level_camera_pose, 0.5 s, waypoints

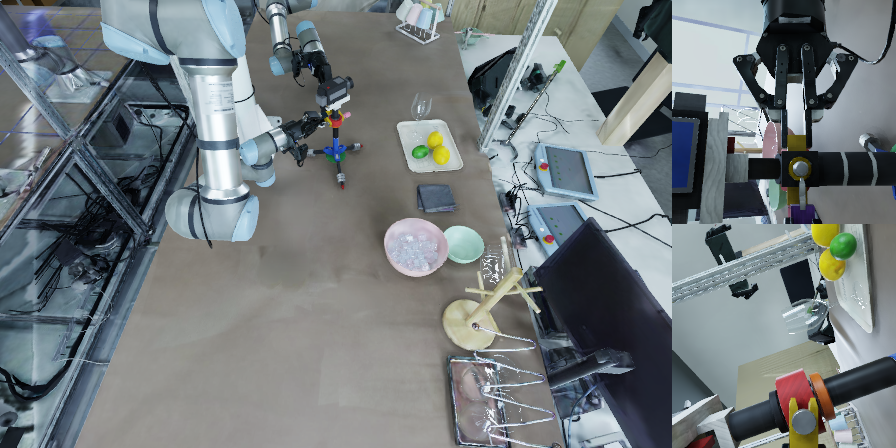R -44 789 1027, 80 -1 60, -20 94 28, 18. L -21 767 1122, 32 33 -89, -20 94 28, 15. Camera 1009, 0 82 58, 100 0 0
R489697507580499560480594528018 L495692531532533411480594528015

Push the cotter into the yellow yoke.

R489697507580499560480594528000 L494691530532533411480594528000
